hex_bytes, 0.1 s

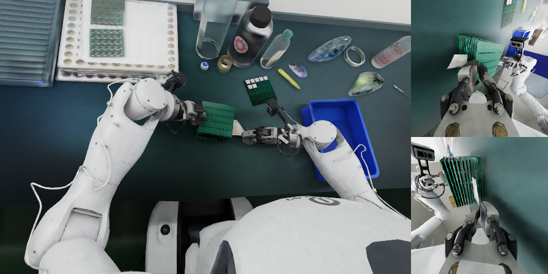R 260 696 204, -90 43 12, 43 90 -6, 1. L 102 647 250, 71 69 17, 68 -72 13, 0. Camera 732, 16 95 26, 99 -17 0

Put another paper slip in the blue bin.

80383A769800800800FFF800800800800800800FFF
